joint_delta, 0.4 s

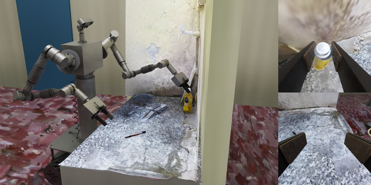R joints 61 -106 -67 -134 30 55 -9, 377 -448 179, 80 -2 -60, -2 -100 0, 78. L joints 37 115 -103 -71 10 68 -9, 746 242 181, 71 -15 -69, -21 -98 1, 30. Camera 1024 -1675 859, -32 88 -34, 94 34 0

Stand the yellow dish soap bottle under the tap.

L503500500504501495500489
